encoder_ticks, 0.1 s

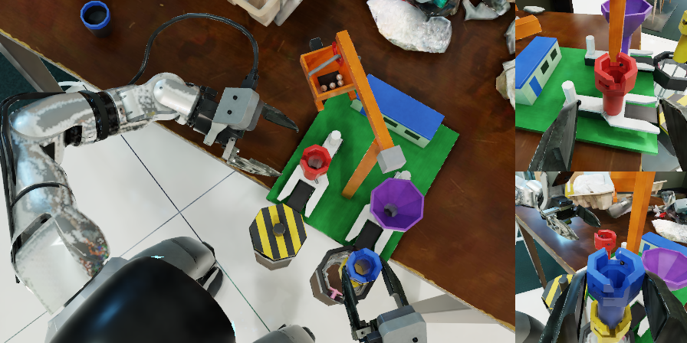R joints -9 -90 54 -16 63 -46 24, 224 -111 167, 53 84 -8, 85 -53 -1, 40. L joints -32 58 -52 13 -55 -21 -44, 288 75 109, 34 -91 -25, -94 -35 1, 64. Camera 82 -61 987, 18 16 -97, 66 -75 0
1948,1029,2661,1861,2767,1520,2324,40,1683,2713,1461,2199,1417,1812,1548,64

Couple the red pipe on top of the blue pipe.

1950,1030,2663,1860,2767,1518,2330,0,1683,2713,1461,2199,1417,1812,1548,64
